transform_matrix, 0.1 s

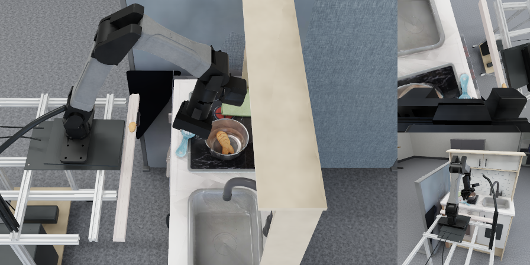R 307 -10 114, -30 -27 -91, -94 27 22, 42. Camera 323 -844 1266, 1 58 -81, 100 0 1
matrix: -0.190 -0.936 -0.296 0.307 -0.922 0.274 -0.274 -0.010 0.338 0.221 -0.915 0.114; gripper: 0.042

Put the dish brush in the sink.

matrix: -0.169 -0.929 -0.331 0.289 -0.927 0.264 -0.266 -0.019 0.334 0.261 -0.905 0.090
